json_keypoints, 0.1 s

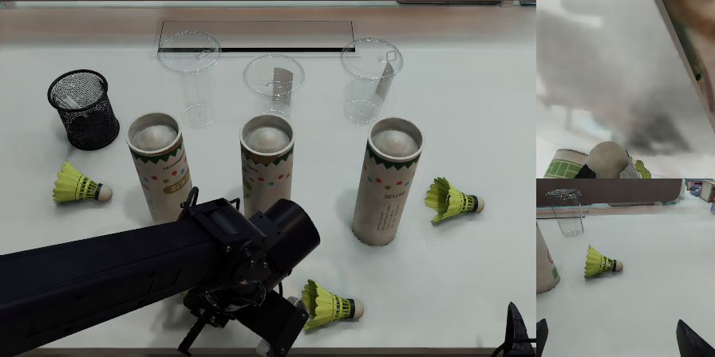R 241 -299 116, 98 1 -21, 1 -100 -5, 87. L 300 82 43, 33 20 -92, -82 54 -18, 17. Camera -4 9 702, 59 1 -81, 1 -100 -1
{"right": {"points": [123.8, -301.1, 141.0, 240.8, -245.7, 118.1, 241.4, -352.9, 113.0]}, "left": {"points": [260.5, 57.7, 153.1, 285.3, 92.0, 39.3, 315.6, 72.0, 45.9]}}

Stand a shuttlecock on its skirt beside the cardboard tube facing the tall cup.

{"left": {"points": [275.0, 111.5, 176.4, 306.7, 97.0, 61.1, 325.1, 93.6, 68.3]}}
